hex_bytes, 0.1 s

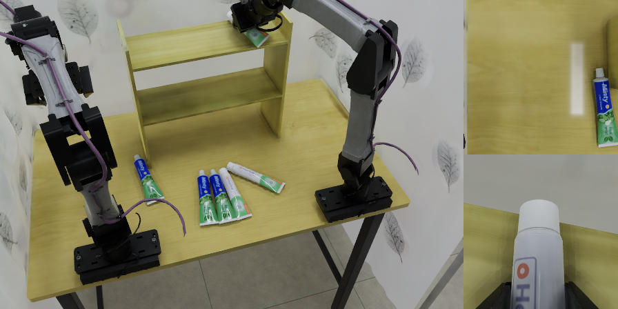R 25 572 1034, -35 69 64, 87 -3 50, 29. L -390 628 794, -11 90 42, 96 -2 29, 90. Camera 939, 0 72 69, 100 0 0

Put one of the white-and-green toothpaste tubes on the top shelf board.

7F47FF823801807808C09800800800800800800000
